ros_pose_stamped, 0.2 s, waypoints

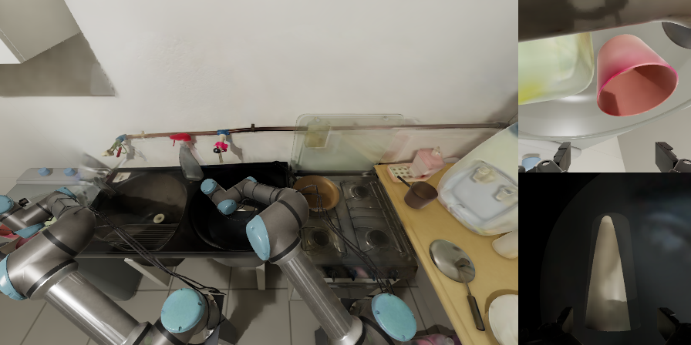R 568 253 -105, 22 -27 -94, -96 10 -25, 87. L 375 1262 133, 28 70 -65, -85 50 17, 88. Camera -106 58 970, 66 4 -75, 3 -100 -2
right_pose: {position: {x: 0.5681, y: 0.2534, z: -0.1054}, orientation: {x: 0.648, y: -0.741, z: 0.177, w: 0.007}}
right_gripper: {position: 0.0870}
left_pose: {position: {x: 0.3747, y: 1.2620, z: 0.1331}, orientation: {x: -0.419, y: 0.807, z: 0.272, w: 0.315}}
left_gripper: {position: 0.0876}

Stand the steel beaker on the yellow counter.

right_pose: {position: {x: 0.5675, y: 0.2539, z: -0.1105}, orientation: {x: 0.647, y: -0.741, z: 0.178, w: 0.011}}
right_gripper: {position: 0.0876}
left_pose: {position: {x: 0.3747, y: 1.2620, z: 0.1331}, orientation: {x: -0.418, y: 0.807, z: 0.272, w: 0.315}}
